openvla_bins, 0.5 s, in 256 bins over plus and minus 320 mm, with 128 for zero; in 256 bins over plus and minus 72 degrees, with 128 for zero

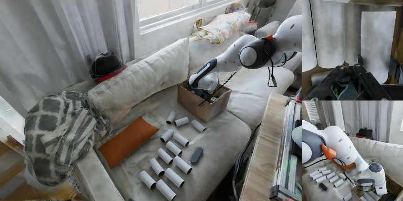R 343 -57 1225, -15 50 85, -61 -73 32, 43. Camera 1071, -6 -71 -70

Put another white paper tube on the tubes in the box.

129 120 114 128 127 126 155
